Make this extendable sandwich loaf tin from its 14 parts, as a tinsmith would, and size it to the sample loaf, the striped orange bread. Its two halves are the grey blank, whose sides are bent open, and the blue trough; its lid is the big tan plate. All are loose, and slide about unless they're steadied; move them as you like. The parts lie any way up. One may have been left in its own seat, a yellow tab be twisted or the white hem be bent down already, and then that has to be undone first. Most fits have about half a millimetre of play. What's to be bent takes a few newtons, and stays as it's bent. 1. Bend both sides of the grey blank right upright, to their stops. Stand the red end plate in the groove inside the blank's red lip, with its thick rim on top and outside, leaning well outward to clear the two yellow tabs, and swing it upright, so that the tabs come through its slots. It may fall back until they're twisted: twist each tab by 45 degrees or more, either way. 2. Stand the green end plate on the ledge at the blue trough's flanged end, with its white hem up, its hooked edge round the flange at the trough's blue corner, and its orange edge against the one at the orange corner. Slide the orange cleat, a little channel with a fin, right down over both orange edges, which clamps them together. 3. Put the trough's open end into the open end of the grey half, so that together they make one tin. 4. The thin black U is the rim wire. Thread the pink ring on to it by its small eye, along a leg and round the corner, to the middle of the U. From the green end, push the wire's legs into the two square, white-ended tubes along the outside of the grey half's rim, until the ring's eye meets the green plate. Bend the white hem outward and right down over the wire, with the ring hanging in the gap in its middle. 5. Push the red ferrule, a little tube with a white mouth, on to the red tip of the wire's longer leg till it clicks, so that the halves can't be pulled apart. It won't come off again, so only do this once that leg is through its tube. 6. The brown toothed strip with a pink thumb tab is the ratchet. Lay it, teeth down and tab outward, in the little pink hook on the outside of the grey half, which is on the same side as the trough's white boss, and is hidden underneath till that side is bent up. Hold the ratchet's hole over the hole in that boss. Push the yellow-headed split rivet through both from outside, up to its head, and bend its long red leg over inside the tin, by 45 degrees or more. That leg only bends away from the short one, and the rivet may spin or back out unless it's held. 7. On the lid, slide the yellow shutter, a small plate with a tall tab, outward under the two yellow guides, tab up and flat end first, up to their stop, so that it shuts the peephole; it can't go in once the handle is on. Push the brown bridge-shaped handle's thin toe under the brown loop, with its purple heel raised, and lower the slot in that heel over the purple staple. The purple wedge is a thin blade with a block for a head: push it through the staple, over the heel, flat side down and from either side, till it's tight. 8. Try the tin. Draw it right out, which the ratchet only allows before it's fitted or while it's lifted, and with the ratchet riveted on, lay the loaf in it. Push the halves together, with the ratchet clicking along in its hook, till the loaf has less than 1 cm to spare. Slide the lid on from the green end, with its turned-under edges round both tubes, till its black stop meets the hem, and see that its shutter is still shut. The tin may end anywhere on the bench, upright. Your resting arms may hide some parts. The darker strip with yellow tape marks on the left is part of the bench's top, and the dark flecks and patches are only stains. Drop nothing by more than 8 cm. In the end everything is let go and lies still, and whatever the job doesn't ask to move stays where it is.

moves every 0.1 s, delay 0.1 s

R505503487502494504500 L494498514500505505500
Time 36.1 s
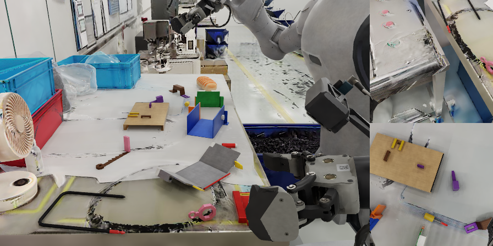C522 R490533537420557481475497597121e592548576 L519557338408524531532501595120e624582365

R511505474505487507500 L489497528500510510500
R509506480503491505500e514499504 L491499522501507507500e500502504
R506504487502494503500e515492507 L493500515500505504500e504498498
R507505489504494503500 L494501515499507503500
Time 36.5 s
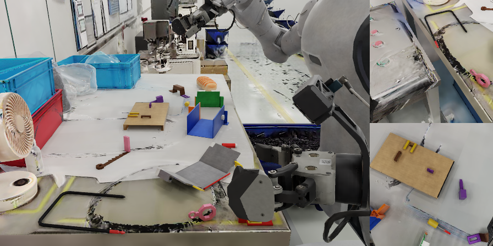C522 R493534529419552473463490592121e595550576 L516556346410514540541505591120e624582365

R508504484504492504500 L493500518499508504500
R507504483503492504500e509503500 L493500518499507505500
R506504484502492505500e509501501 L494504519499508503500
R506506485503492504500 L494505519499508501500
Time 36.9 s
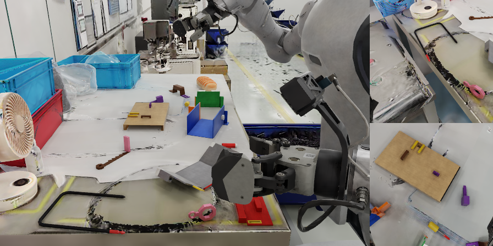C522 R495535522419549466453483587121e598551576 L513554354414507550550509586120e629578358

R506507485503493504500 L494503519498508501500
R505506485503493504500 L494501519498509503500e508480473
R506508479504489506500 L491502526496512502460e503474465
R506511473505486508500 L488504532495515501460
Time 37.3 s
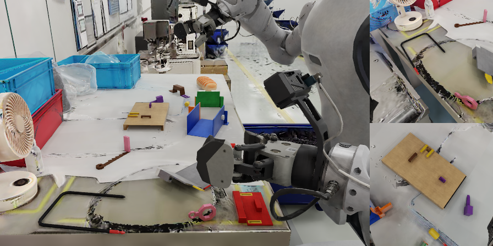C522 R497537516420545459445474579121e600553576 L510554362421505560561514578109e631571349

R505511481503491504500 L492502522497510501460
R504511482503491504500 L491501521495508499460e491480476
R503512478505488507500 L489499529493510499460e486474470
R504512482503491504500 L492500525493509499460
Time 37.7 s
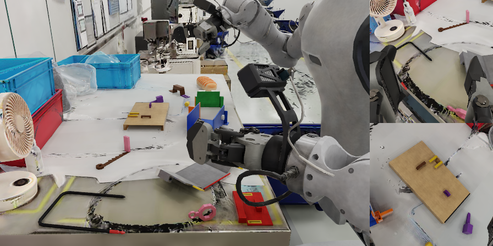C522 R498542507424541450436463567121e601555574 L507554373430509571571519567046e626563338

R504512483502491503500 L491501525492506498473
R504512479504489506500 L488499529489506496486
R504513480504490505500 L490497531490507497500e481460470
R507514476504489505466 L491498528491509498500e477454470
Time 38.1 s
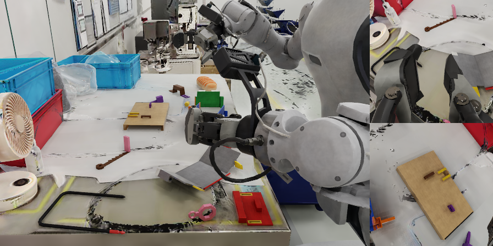C522 R499546500428539442430455556121e602557573 L502552383436520575577524559019e619553329

R509516471505486507466 L492503528490512496500
R506511480503490504477 L494500516494507497500
R507510480503491504460 L493498514494508498500
R509512474504488507465 L492500521492511497500e466477493
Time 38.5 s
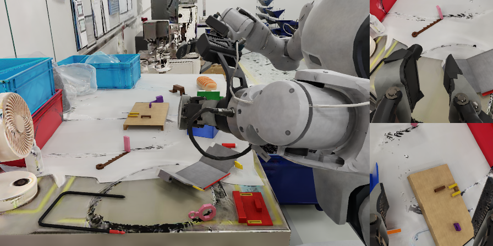C522 R501551491435537434427446542077e601559572 L501554392448530580585526545019e609541322

R509511478503490505477 L492497515494508499500e473482495
R510511478503491505460 L496497505487510517500
R512513473504488507465 L499500500480515534500
R512511476503490504477 L500499501484513529500
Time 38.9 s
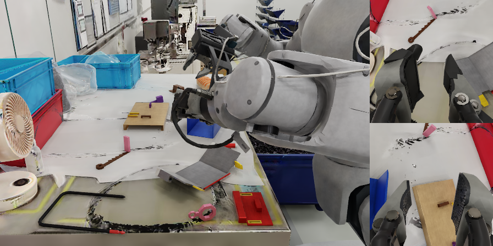C522 R506556481443536427427437526026e599561571 L499553395454535582583549526019e602538322

R512510478503491504494 L501500500482514532500e501495498
R514512474504488507500e493498500 L500499500480515536500e502479492
R514511476503489505500e493495502 L503504500482512526500
R514513479504490505500 L502503501483512525500
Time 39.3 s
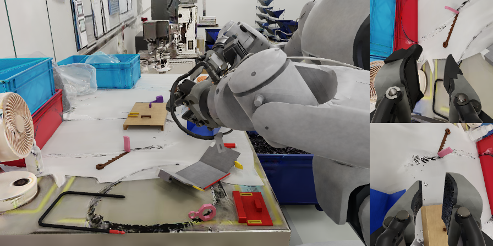C522 R510561472451536421429431513020e596563569 L498553395454534582554584496019e602538322

R516514475505489506500 L501501500480515532500
R515513476503490504500e490498499 L502502500483512527500
R515512476503490505500e489495500 L501502500484512527500
R516517477505489507500 L501502500481515532500
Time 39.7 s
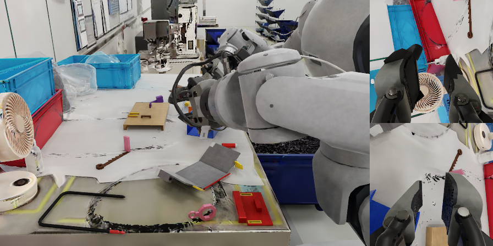C522 R515566463459538417434425499020e593563568 L498552395454533583509594468019e602535321

R515514478504490505500 L501502500483512526500
R515514477503489505500 L500501499483511527500
R516516475504488507500e484499495 L500500500481514533500
R515516478504490505500e484495498 L501502500484512527500
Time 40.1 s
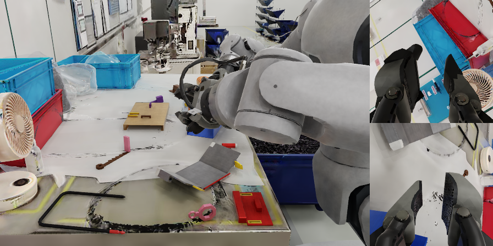C522 R521573453469540414442420484020e589564566 L497552395456533583459575448019e603535321

R515517479504490505500 L500501500493505512500
R514518479504490506500
R514517479503490504500
R508509487502494502500e488496497
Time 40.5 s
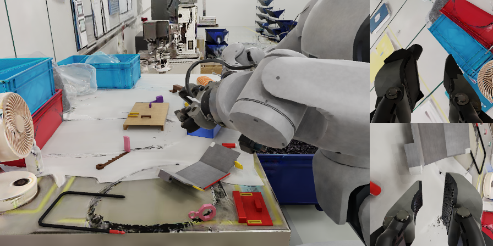C522 R527580445478543413451417471020e584565564 L497553395456533583450568446019e603535321

R506507490502495502500e488494499
R506508491502495504500
R506509491502495503500
R506507491501496502500
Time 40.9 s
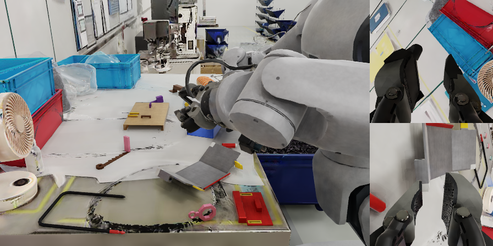C522 R529583441482545412456417466020e580564563 L497553395456533583450568446019e603535321

R504505493501497501500
R504504494501497501500e491494500
R503503495501497501500e490492501
R502504497
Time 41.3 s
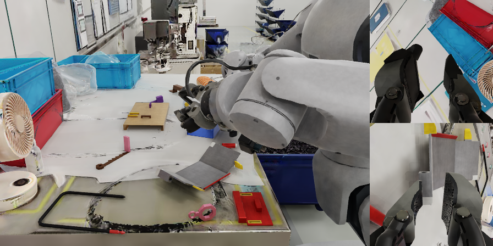C522 R531585439485546412459416463020e578564561 L497553395456533583450568446019e603535321

R502504497501498502500
R503504496
R502502496
R501501498
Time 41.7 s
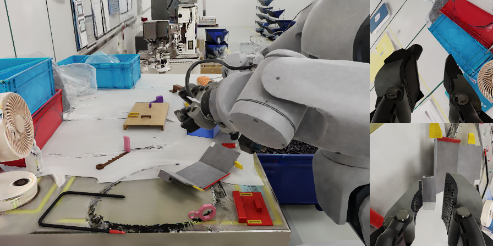C522 R531586438486546413461416462020e576563561 L497553395456533583449568446019e603535321

Re496495501
Re496495501
hold
hold
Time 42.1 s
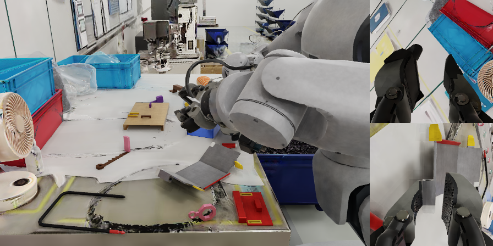C522 R532586437486546412461416462020e575563561 L497553395456533583449568446019e603535321

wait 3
R498505490
R497509481
R499509478500499499500
R500506483
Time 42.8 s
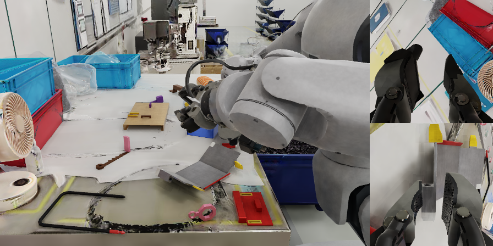C522 R530589433486547413461417461020e573565558 L497553395456533583449568446019e603535321

R500505487
R500505488e491499492
R500504489e490498494
R500503492
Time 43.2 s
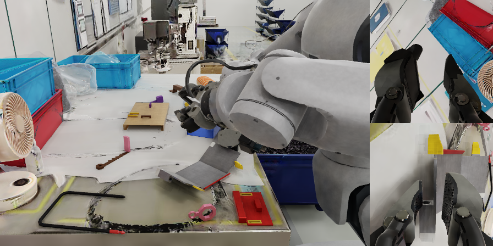C522 R530592428487547413461417461020e570567554 L497553395456533583449568446019e603535321

R500502493
R500502494
R500501494
R500502493
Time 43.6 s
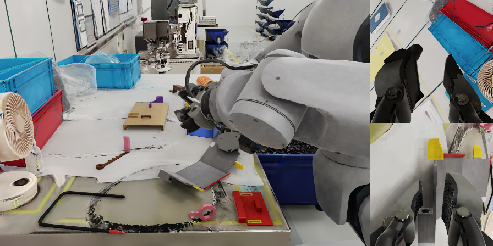C522 R529593426487547413461417461020e569567552 L497553395456533583449568446019e603535321

R500502493
R500501496500499501481
R500499498500499501481
R501499498500500500491
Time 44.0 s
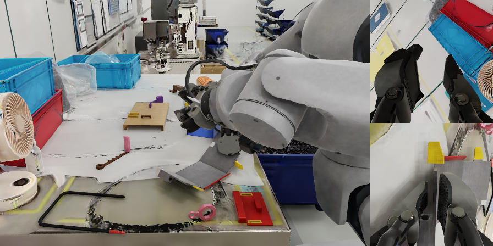C522 R529593425487547413462416461003e568568551 L497553395456533583449568446019e603535321

R501499499
hold
hold
hold
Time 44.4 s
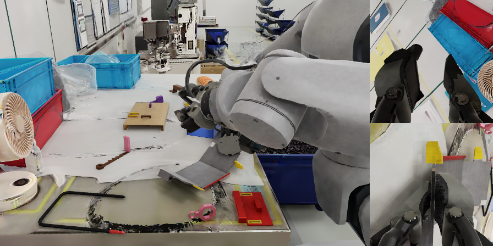C522 R529593425487547413461417461003e568567551 L497553395456533583449568446019e602536321

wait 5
R499491500 L497502514
R499481501500499501498 L494504529
R497474501 L494504538
R491476505501497504498 L493503538
R487481509502495506498e485477508 L493503537
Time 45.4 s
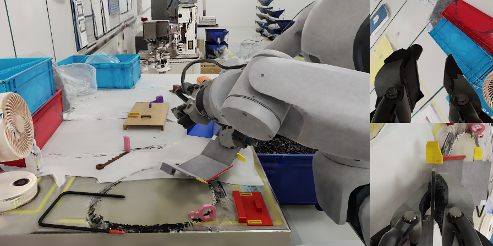C522 R530586425490548413463417458003e566564552 L495555407455534583450567445019e597543325

R483483512502495507498e484473511 L494503538
R479485519504492509498 L497501523
R475485523505489511498 L500499509e495494498
R470484526506489512498 Le499489495
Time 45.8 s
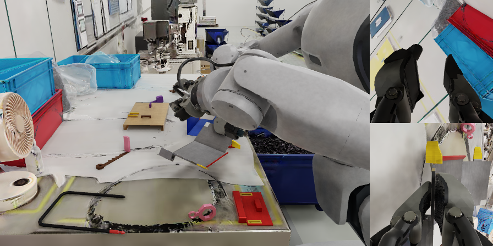C522 R524580432496551414478416450003e560555555 L493555417456533584449568447019e592548328

R470484525505489512498
R470483525505488512498
R470483526505488512498e489465505
R470482525505489512498e490467503
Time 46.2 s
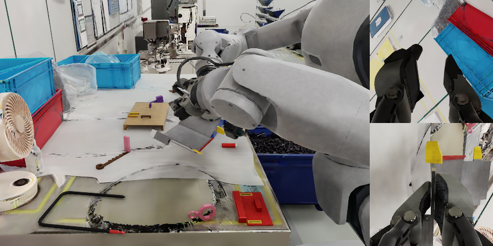C522 R515574441504557418501418443003e556543557 L493556417456533583449567446019e591545327

R470483525506489512498 Le500491496
R471483525505488512498 Le500490496
R472482524505488512498
R473482523505488512498
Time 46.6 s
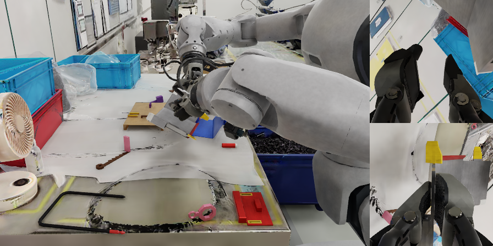C522 R505568452509565425525425438003e553533557 L493556417456533583449567446019e591544326

R473482523505488512498
R475484521505489511498
R478486518504491509498
R483488514503493507498 Le500492497
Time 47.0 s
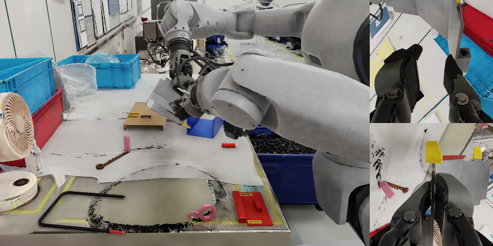C522 R497563460512572431545435439003e550527555 L493556417456533583449568446019e591543326

R489493508501496504498 Le500492497
R491494506501497503498
R492494507502496504498
R491493507502496504498e498486498
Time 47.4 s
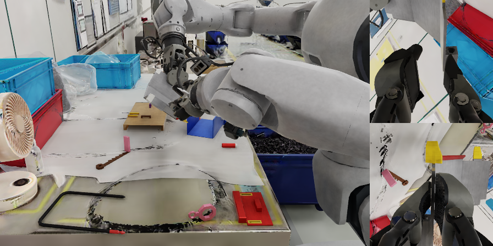C522 R494560464512574434552439441003e549524554 L493556417456533583449567446019e591542325

R492495506501497503498e499486499
R492496506501498503498
R494495505501498503498
R495496504501498503498
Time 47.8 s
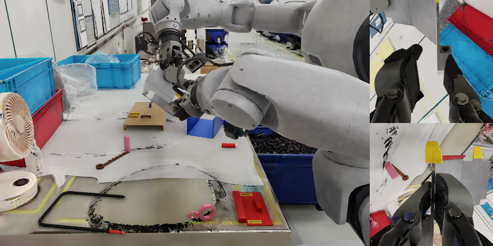C522 R492559466513576436557442442003e548520553 L493556417456533583449567446019e591541325

R494496504 Le499493498
R494496505501498502498 Le499493497
R496497503e500490499
R498498501e501491500
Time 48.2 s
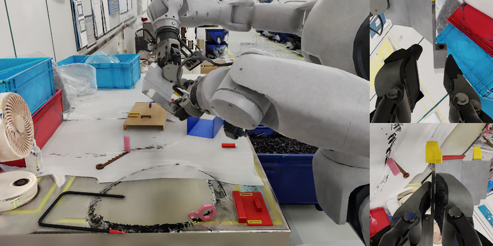C522 R491558467513577437560443443003e548519553 L493556417456533583449567446019e591540325

R498499501
R498498501
R498498500
R499499500
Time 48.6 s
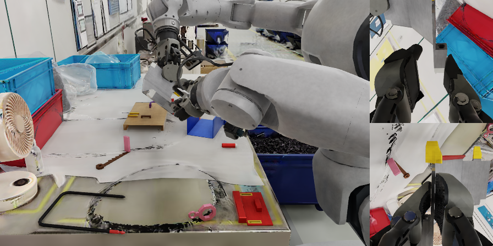C522 R490558467513577438560444443003e548517552 L493556417456533583449568446019e591540325

R499499500
hold
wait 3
L496504508
L492508515501500500500
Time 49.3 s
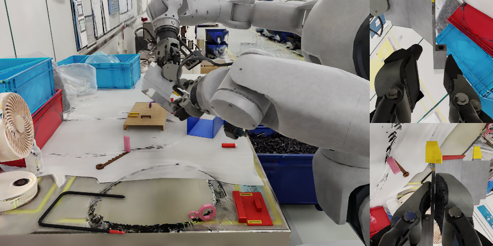C522 R490558467512577437560444443003e548517552 L493556417456533583449567446019e590541325

L492508517
L494506512502499500500
L495504509
L496505508
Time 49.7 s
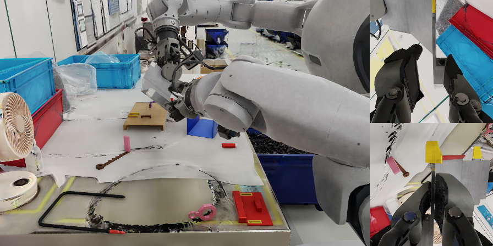C522 R490558467512577437560444443003e548517552 L490559423455531584450568447019e587544328

L496504508e492497501
L496502507e493495500
L497503505
L498502503
